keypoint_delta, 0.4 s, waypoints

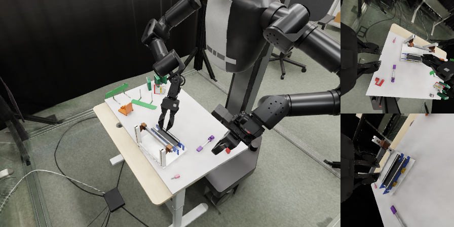R -30 843 749, -23 87 -44, 96 14 -24, 17. L 195 791 585, -34 90 26, 62 0 78, 22. Camera 964, 0 70 72, 100 0 0

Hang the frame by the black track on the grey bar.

R493503487489507502572518529 L501501499504501503498501496
